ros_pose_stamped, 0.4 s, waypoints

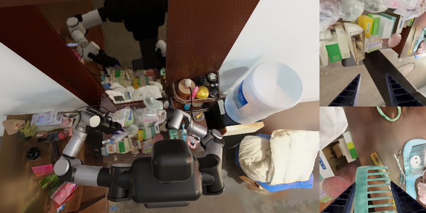R 297 -92 91, 4 1 -100, -13 -99 -2, 60. L 271 281 228, -10 -44 -89, 23 -88 41, 46. Camera 73 16 1331, 32 -1 -95, -6 -100 -1
right_pose: {position: {x: 0.2971, y: -0.0919, z: 0.0913}, orientation: {x: -0.998, y: 0.067, z: -0.020, w: 0.008}}
right_gripper: {position: 0.0596}
left_pose: {position: {x: 0.2715, y: 0.2812, z: 0.2282}, orientation: {x: 0.968, y: 0.102, z: -0.073, w: 0.219}}
left_gripper: {position: 0.0457}

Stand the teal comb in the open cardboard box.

right_pose: {position: {x: 0.2927, y: -0.0454, z: 0.0988}, orientation: {x: -0.952, y: 0.304, z: 0.027, w: 0.016}}
right_gripper: {position: 0.0401}
left_pose: {position: {x: 0.2700, y: 0.2243, z: 0.2589}, orientation: {x: 0.955, y: 0.112, z: -0.070, w: 0.265}}
left_gripper: {position: 0.0446}
